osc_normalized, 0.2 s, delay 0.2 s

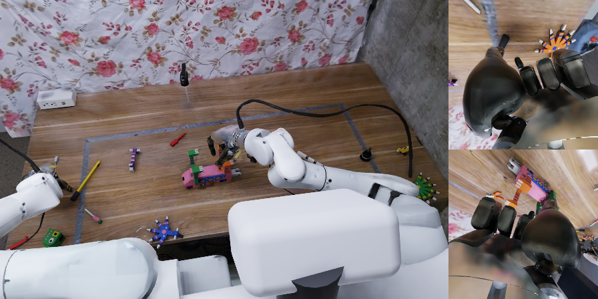R 491 45 172, -3 32 -95, -100 -9 0, 28, tips 1 -152 238, 2 -188 239, 9 -149 145, 31 -152 139, 49 -153 126. L 519 535 71, 7 -19 -98, 64 76 -10, 30, tips -33 151 226, -32 191 223, -17 158 128, 3 162 122, 21 171 111. Camera -174 120 1060, 61 -9 -78, -15 -99 0

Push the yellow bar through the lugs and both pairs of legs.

[0.000, 0.000, 0.000, 0.000, 0.000, 0.000, 0.35, 0.000, 0.000, 0.000, 0.000, 0.000, 0.000, 0.000, 0.000, 0.000, 0.000, 0.000, 0.000, 0.000, 0.000, 0.000, -0.001, 0.038, -0.005, 0.014, -0.053, 0.100, 0.31, 0.000, 0.000, 0.000, 0.000, 0.000, 0.000, 0.000, 0.000, 0.000, 0.000, 0.000, 0.000, 0.000, 0.000, 0.000]
